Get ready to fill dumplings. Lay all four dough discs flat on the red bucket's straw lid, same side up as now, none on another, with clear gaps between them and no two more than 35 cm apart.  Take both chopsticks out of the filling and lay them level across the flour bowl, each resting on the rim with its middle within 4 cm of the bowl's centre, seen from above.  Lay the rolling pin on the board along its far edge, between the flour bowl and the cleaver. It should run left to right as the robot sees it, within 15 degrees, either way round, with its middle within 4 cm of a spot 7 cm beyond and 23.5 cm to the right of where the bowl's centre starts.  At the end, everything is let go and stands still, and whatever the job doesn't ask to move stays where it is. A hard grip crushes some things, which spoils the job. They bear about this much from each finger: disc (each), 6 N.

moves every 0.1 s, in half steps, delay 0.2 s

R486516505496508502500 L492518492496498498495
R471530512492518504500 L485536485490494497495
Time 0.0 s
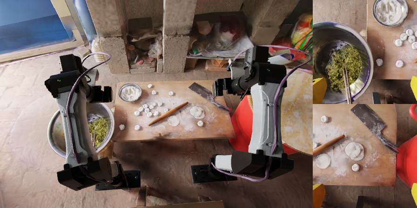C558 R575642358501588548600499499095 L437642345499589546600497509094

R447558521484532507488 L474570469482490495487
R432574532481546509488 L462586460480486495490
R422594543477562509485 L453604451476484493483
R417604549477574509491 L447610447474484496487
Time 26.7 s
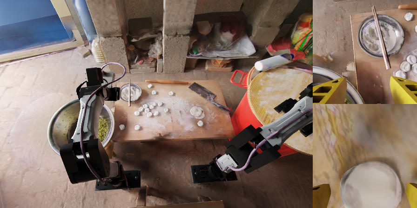C558 R638654324539591517542499409082 L444668370508578562600495494048

hold
R498490496502500498500
R494480494504500494500
R492458500504500492500
R488438507506500492500
R455434525504496494500
R420444543502490498500
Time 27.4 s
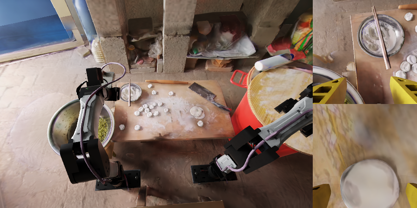C558 R638650324541589518542499409082 L444668370508578562600495494048

R379470555498488504500
R363478550496492504500
R358478544496496502500
R364480542496500500500
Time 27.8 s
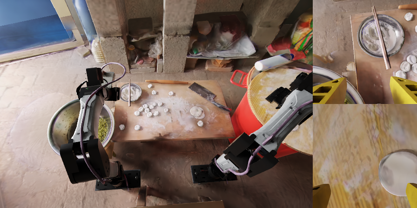C558 R621643336538589525555500416082 L444668370508578562600495494048

R372498544496502498505
R380514545496504498505
R395544548496504498500
R405570552494504498500
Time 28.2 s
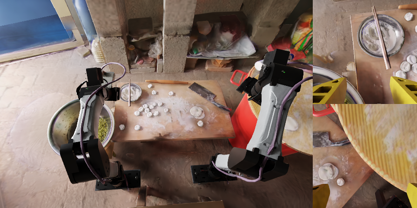C558 R596642347533589530566501425087 L444668370508578562600495494048

R421598557494504496500
R432608564500500496500
R448618567506500496500
R454622569510496495500
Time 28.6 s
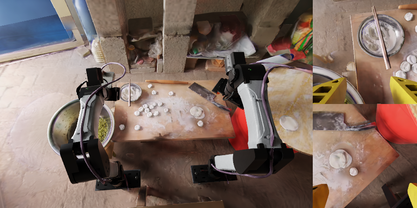C558 R579657354530592526571497429087 L444668370508578562600495494048

R456624573512494495505
R454626577512490495505
R456618577514490497500
R460610574514490497500
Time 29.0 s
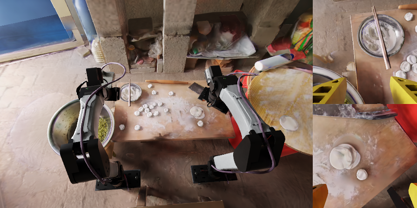C558 R570680361528593525575495434091 L444668370508578562600495494048

R464590566514492497500
R465576560514492497500
R473558548512492497500
R478546537510494497500
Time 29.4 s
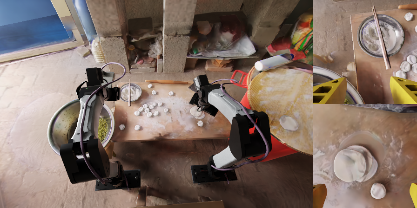C558 R564698369526592528579497438091 L444668370508578562600495494048

R487526525506496498500
R493514516
R496508508
R498508502
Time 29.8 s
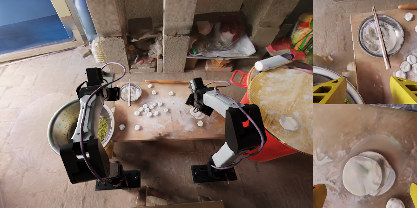C558 R562703373525591533580500440091 L444668370508578562600495494048

R498508500
R500510498498500494500
R500508498
hold
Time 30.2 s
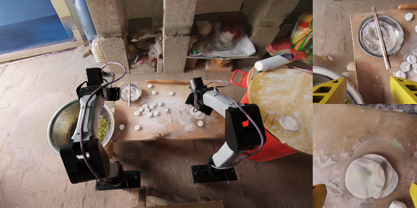C558 R562703374524591533580500440091 L444668370508578562600495494048

R504500500
R506498500
R504500500
hold
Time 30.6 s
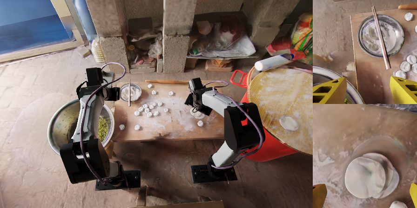C558 R561704374526591533580499441091 L444668370508578562600495494048

hold
hold
hold
R500524498498498502500
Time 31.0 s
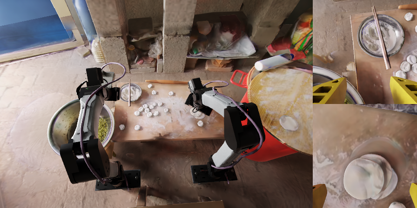C558 R562703374527590533580498440091 L444668370508578562600495494048

R500550498498496502500
R500564496
R498564500
R497542510504496504500
R495526516508496504500
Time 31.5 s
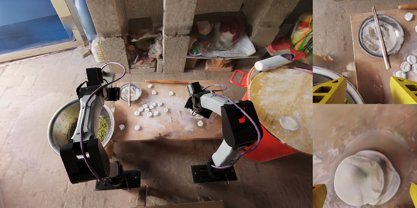C558 R563713371528591530580495441091 L444668370508578562600495494048

R495510516506496504500
R497502512504496504500
R496500508
R498500504
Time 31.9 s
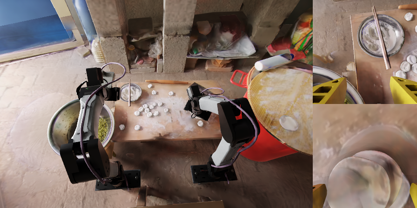C558 R562716372527591532581497441091 L444668370508578562600495494048

hold
hold
hold
hold
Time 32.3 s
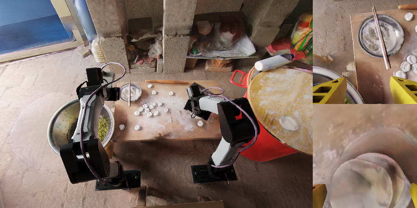C558 R562716373527590533581497442091 L444668370508578562600495494048

hold
hold
hold
hold
